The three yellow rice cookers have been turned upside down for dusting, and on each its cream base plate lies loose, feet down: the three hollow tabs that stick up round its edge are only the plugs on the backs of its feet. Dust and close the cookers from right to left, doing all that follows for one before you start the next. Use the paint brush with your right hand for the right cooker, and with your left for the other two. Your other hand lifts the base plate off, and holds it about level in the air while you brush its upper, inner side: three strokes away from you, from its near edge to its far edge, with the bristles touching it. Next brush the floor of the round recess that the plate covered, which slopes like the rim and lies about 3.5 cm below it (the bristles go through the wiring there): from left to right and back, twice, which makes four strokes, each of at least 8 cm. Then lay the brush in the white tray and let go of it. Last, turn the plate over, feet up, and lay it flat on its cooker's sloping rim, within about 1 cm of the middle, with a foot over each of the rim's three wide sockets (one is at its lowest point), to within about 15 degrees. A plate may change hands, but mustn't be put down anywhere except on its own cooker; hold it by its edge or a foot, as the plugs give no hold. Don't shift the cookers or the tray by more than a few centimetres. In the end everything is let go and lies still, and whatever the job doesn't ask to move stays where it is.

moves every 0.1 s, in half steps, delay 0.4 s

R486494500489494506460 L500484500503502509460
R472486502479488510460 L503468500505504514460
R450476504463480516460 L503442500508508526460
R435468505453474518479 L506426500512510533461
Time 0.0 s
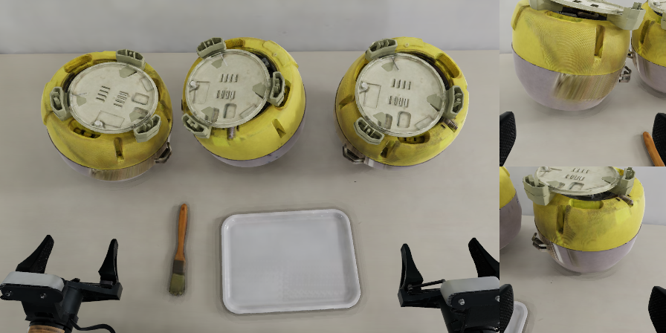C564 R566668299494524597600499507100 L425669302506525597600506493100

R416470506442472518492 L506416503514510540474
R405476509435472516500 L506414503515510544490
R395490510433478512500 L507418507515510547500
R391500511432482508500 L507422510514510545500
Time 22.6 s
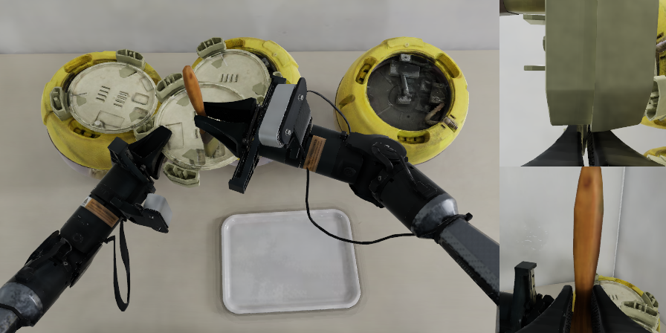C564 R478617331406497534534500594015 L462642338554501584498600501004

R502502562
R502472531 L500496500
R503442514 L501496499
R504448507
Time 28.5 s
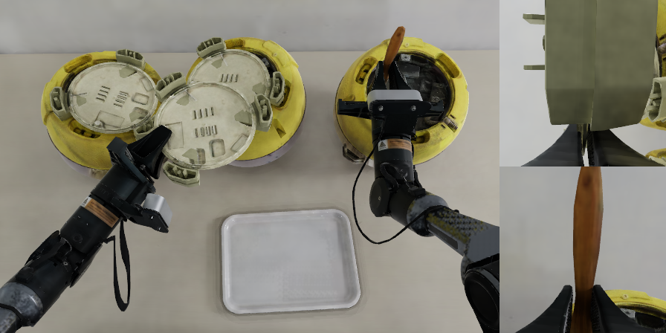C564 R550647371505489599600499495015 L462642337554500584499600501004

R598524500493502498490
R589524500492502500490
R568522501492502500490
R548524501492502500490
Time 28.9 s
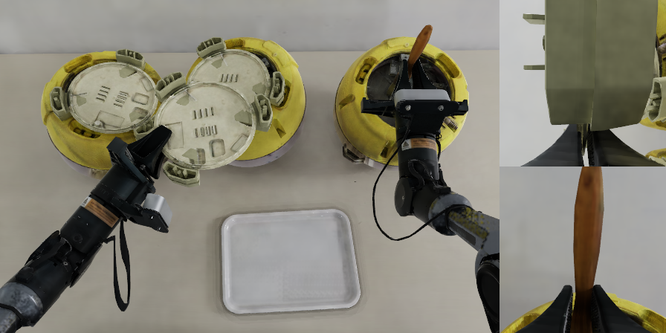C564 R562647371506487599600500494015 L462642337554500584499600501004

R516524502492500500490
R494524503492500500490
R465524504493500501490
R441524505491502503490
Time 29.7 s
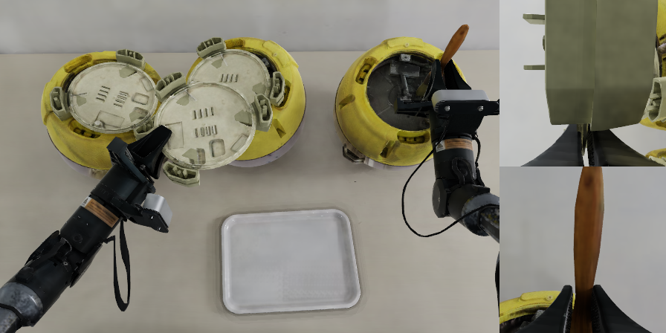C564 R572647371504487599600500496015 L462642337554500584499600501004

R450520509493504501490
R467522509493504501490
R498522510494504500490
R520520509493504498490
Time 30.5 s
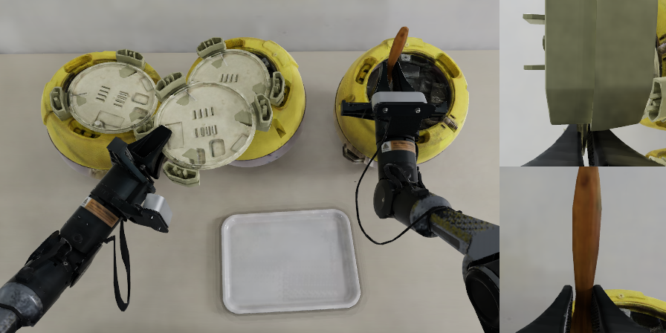C564 R552647371505487599600500495014 L462642337554500584499600501004

R596526501492502500490
R589526500492502500490
R566526499490500501490
R547526499490500501490
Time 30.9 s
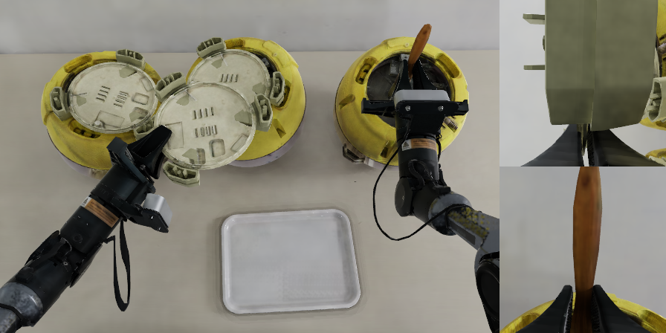C564 R562647371506487599600499494014 L462642337554500584499600501004

R516524502492500500490
R494524503492502500490
R466524502492502500490
R441524502492502500490
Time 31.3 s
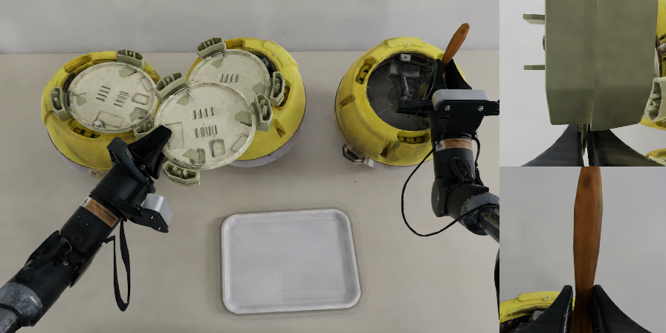C564 R574647371506487599600500494014 L462642337554500584499600501004

R422524503491502503490
R415522505491502503490
R421522505492504500490
R426522508492504500490
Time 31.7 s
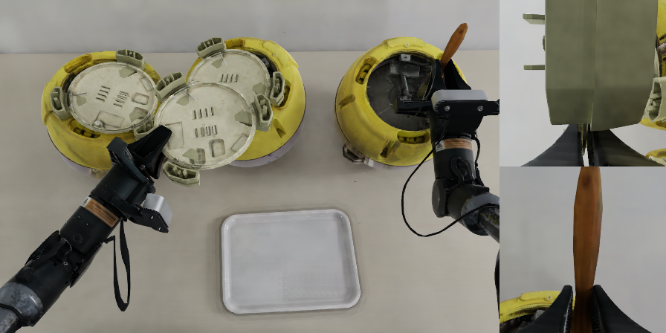C564 R572647371504487599600499495014 L462642337554500584499600501004

R450520509492504500490
R470520510493504501490
R487498504493504501490
R497476500494504500490
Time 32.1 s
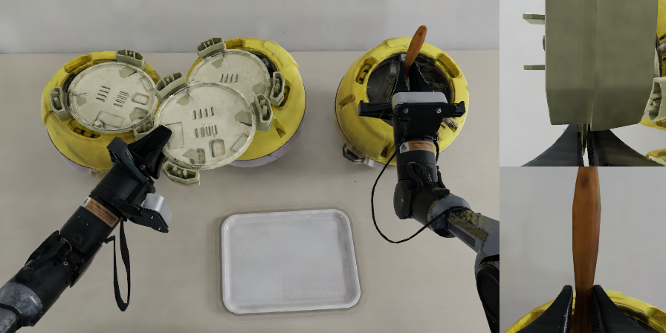C564 R557647371504487599600500496014 L462642337554500584499600501004

R500480500494502500490
R503484503
R501494504
R503498506
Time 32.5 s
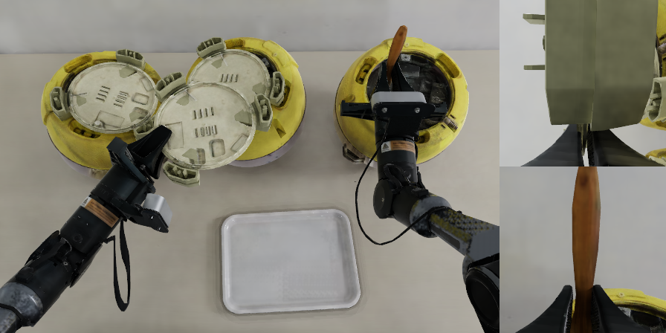C564 R551647370505489599600500495014 L462642337554500584499600501004

R503498506
R503498506
R501498504
hold
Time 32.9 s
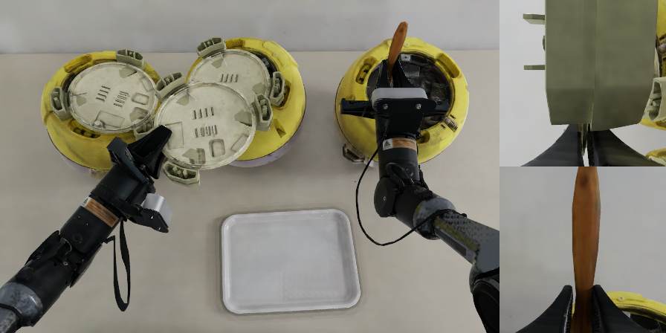C564 R551645370505490599600499495014 L462642337554500584499600501004

hold
hold
hold
R500482497
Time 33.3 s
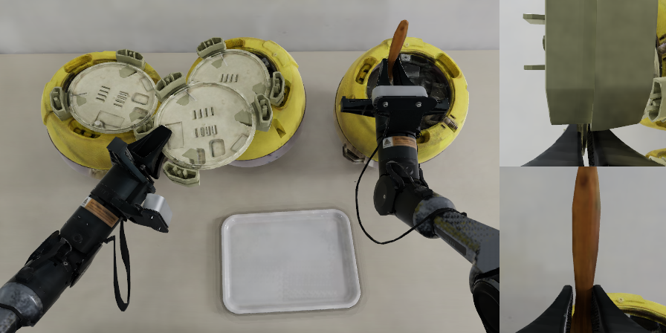C564 R551645371505490599600500495014 L462642337554500584499600501004

R500466492
R500438486
R499420482
R459440470486482491490
R420468458472464485490
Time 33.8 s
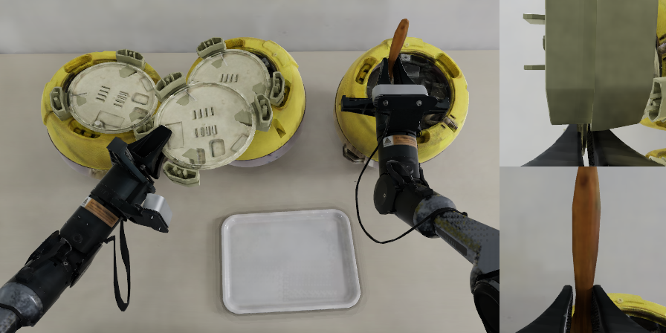C564 R551644371506491599600499494014 L462642337554500584499600501004

R388522442456448475490
R375562432450442468490
R385594422444442462490
R398612415443444458490
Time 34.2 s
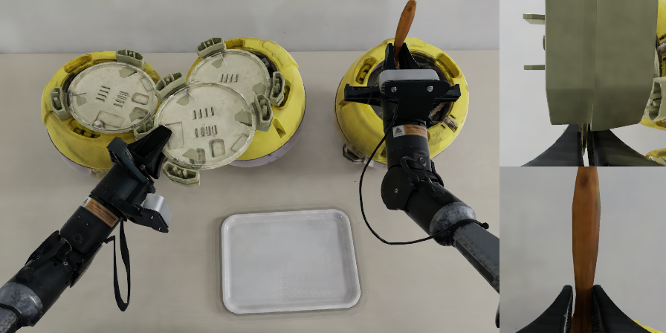C564 R548632367501494600600498499014 L462642337554500584499600501004

R419622408441450457490
R433628406441454457490
R446632405440460458490
R456632406437466458490
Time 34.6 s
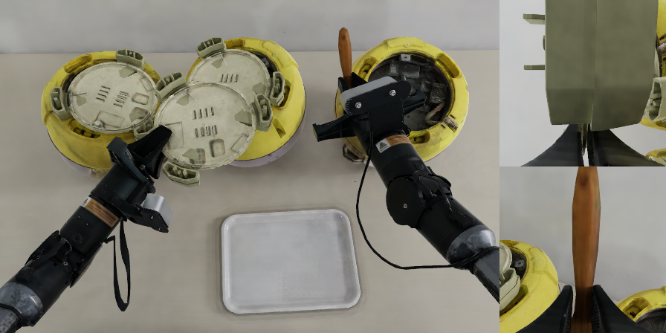C564 R529641356471524593594488533014 L462642337554500584499600501004

R462636403436468457490
R463638399434470455490
R468632389434470452490
R472626382436470451490
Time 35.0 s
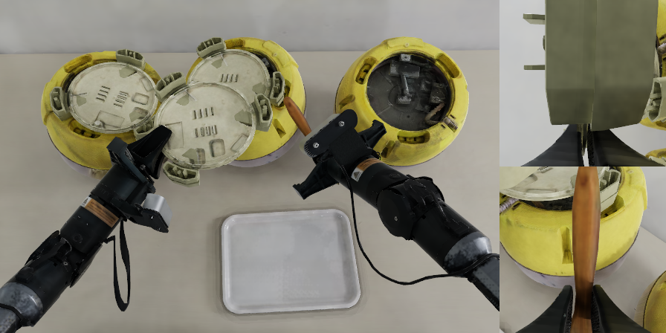C564 R517661339458560568577483562014 L462642337554500584499600501004

R483616388444472454490
R491606397451474456490
R500594428465484467490
R503586455478490477490
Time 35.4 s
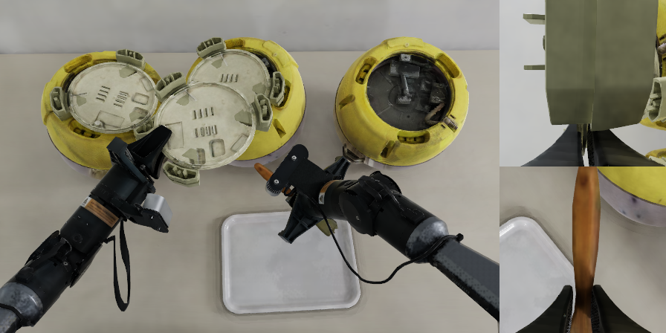C564 R510681322467588533560492580014 L462642337554500584499600501004

R505574479490496487490
R507568490496500493490
R509558494
R509552494
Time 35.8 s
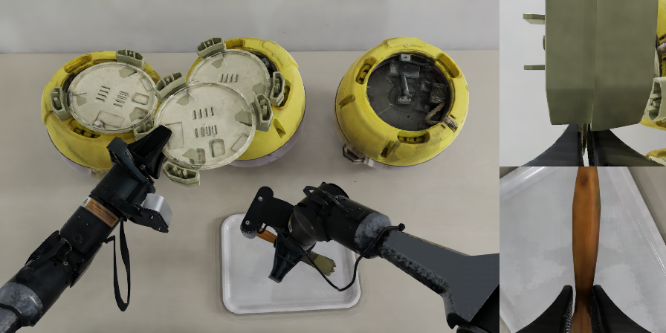C564 R508697306484599506547502588014 L462642337554500584499600501004

R510536493
R509526492
R510518490
R510516490
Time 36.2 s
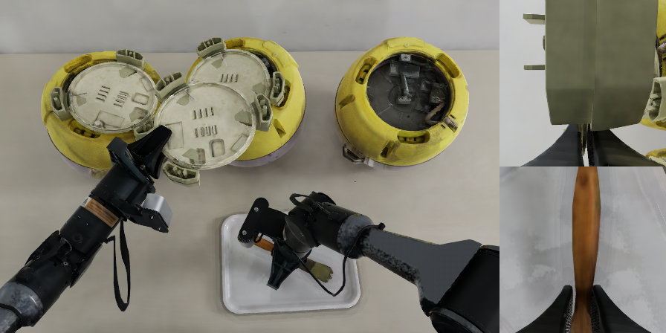C564 R507706305487599504546503589014 L462642337554500584499600501004

R510516490
R510516490
R509514492
R506508494
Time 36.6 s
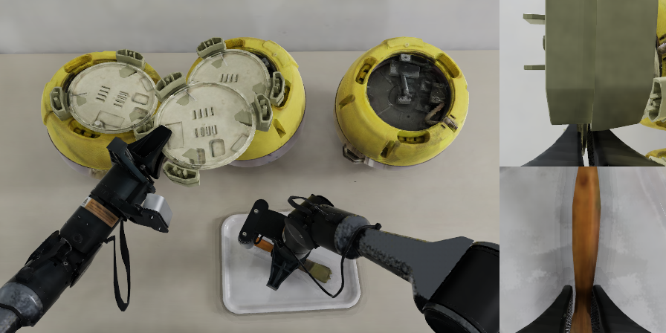C564 R507708306487599504546502589014 L462642337554500584499600501004

R503504497
hold
hold
hold
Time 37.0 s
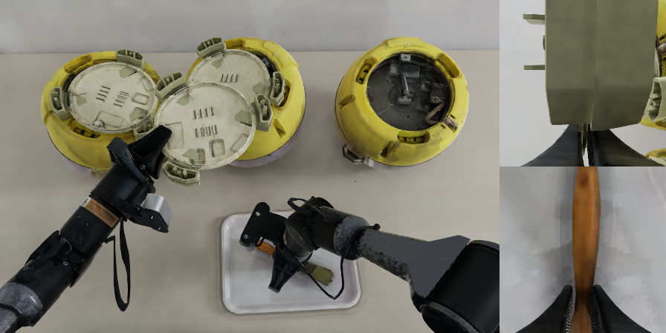C564 R508710305488599503546503589014 L462642337554500584499600501004

R501500501500500500540
R500500500500500500540
R500500500500500500540
R500500500500500500540
R500500500500500500526
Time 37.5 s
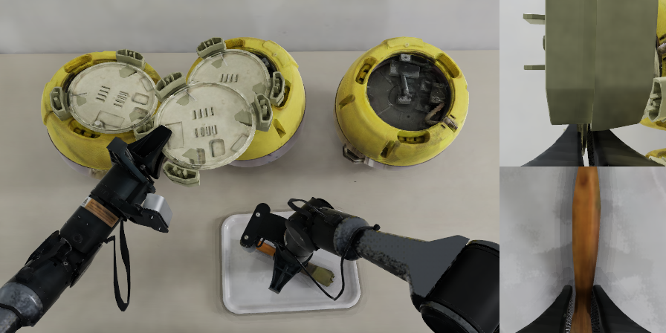C564 R509710304488599503546503589019 L462642337554500584499600501004

R500500500500500500510
hold
hold
hold
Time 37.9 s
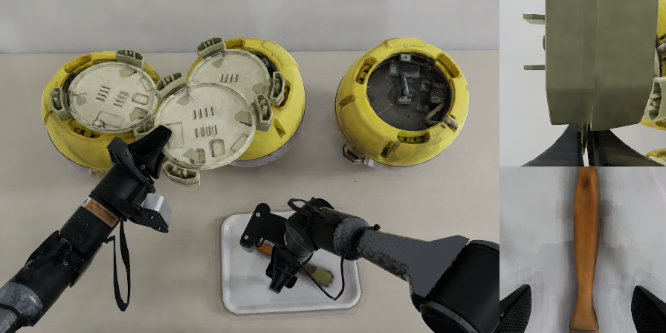C564 R509710304488599503546503589074 L462642337554500584499600501004

R500480500
R500460500
R501432501 L500500500497500497497
R500406503 L503498500496502493497
R503408511503502506500 L510498499488504481497
R507418516506504509500 L518496499481508471497
R512426521508506514500 L530494496468514453497
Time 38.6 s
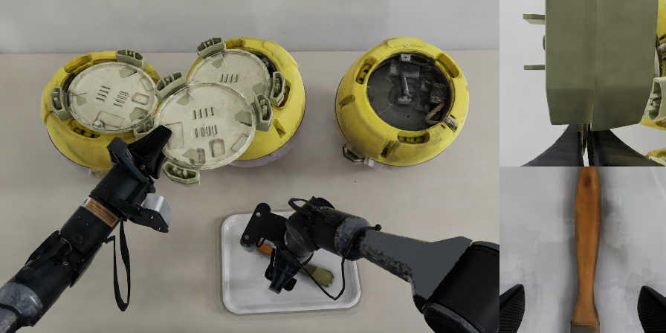C564 R509708304489599502546503589083 L462642337554500584499600501004

R514424528511506517500 L540496495457518441497
R518416536514508523500 L552496491444522426497
R522412537517508526500 L561492491435526416497
R524406538518510527500 L564490488426528410497
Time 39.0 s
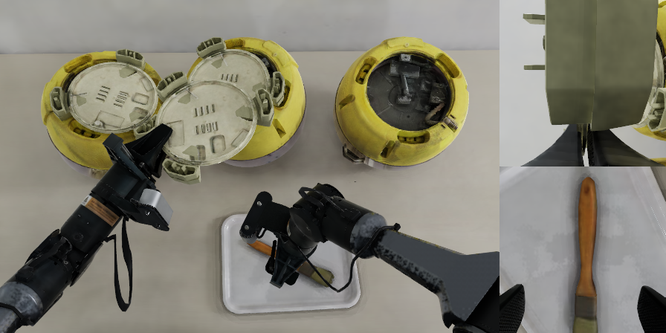C564 R509696305486599503547504588083 L463640338555499583511599494004

R526406536521508527500 L565488487422530408497
R529402533522508526500 L565486487419530411497
R529396530525508526500 L565486487419530414497
R531390529527510527500 L567490488415530418497
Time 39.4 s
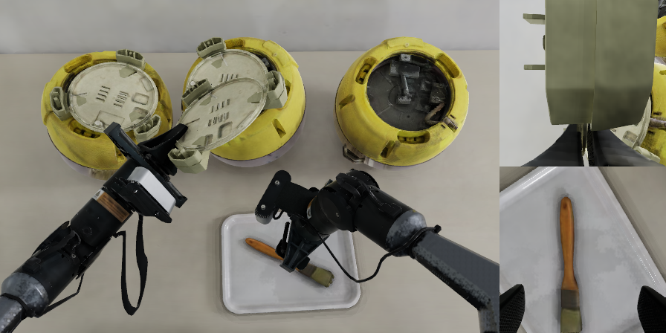C564 R512684310475596511551503586083 L471639337563498578548580463004

R531386529527510527500 L568494490412530421497
R528384529529510527500 L567502491408530425497
R528386526531512526500 L567508491405530428497
R529390524531512526500 L565514490403528432497
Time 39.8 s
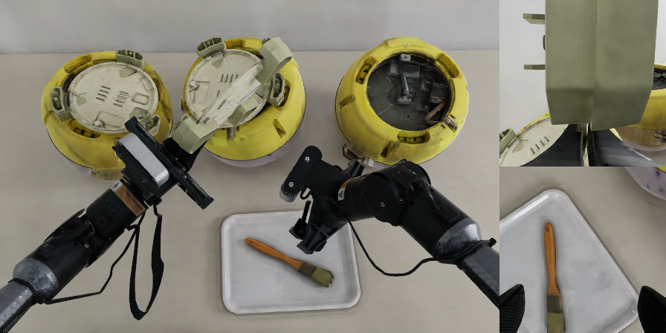C564 R516672315464591522555501583083 L480637335571497570567531433004

R531390526532512524500 L565518490402526436497
R528398523531510520500 L558518488413522448497
R525406520529510519500 L552518488424520457497
R522420514525508514500 L543516489440516467497
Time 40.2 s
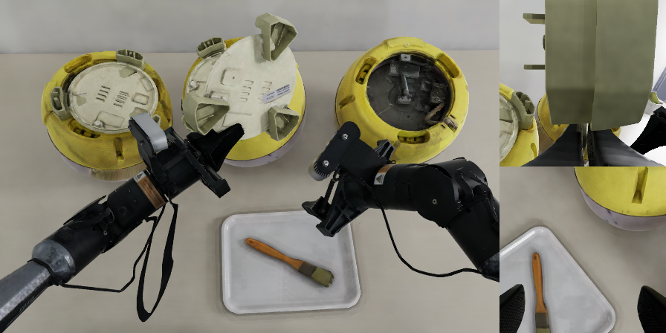C564 R522654320453579539562498578083 L492637334580497560553456428004

R520432512522508512500 L535514491451514475497
R513450507518504507500 L524510490472510485497
R506462506513502504500 L514504492489506494497
R503470503510502504500 L509504492
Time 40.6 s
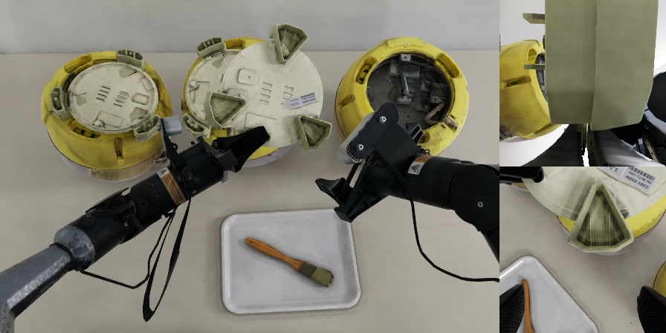C564 R526643323448569550567496574083 L500639333584499554528416454004

R503474503508502503500 L507502493
R503476503508502503500 L506502494
R503476503508502503500 L506502494
R501480501507502502500 L504502496
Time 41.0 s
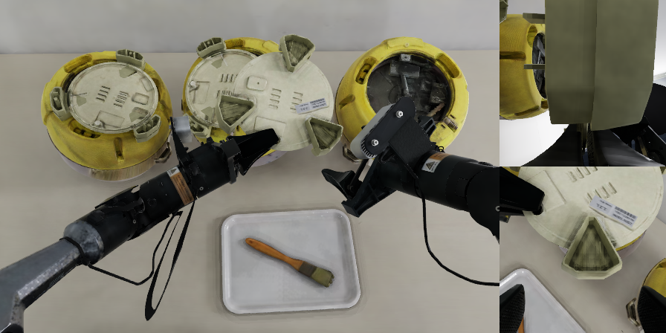C564 R527637324447564556569494572083 L504640332586501551516405474004

R501486501 L503502497
R501492501
hold
hold
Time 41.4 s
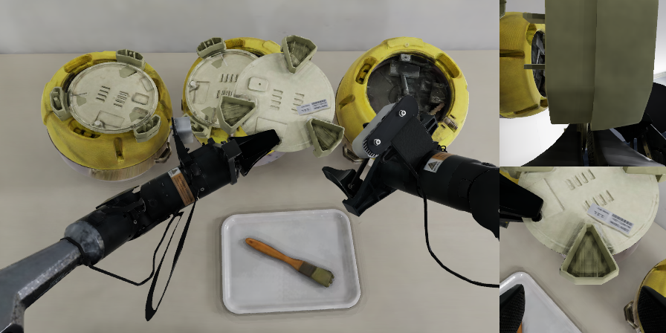C564 R528635325447562558569493572083 L504640332587500550516405474004

hold
hold
R491512511
R483524522
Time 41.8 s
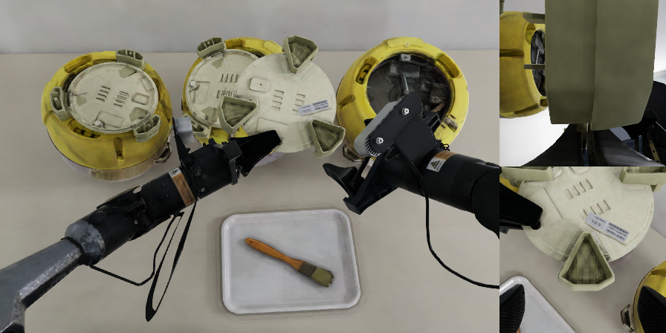C564 R528634325447561559570492571083 L504640332587500550516405473004

R476532529497500500500
R471544534
R473548529493500498500
R476546524493500498500
R484536515493500498500
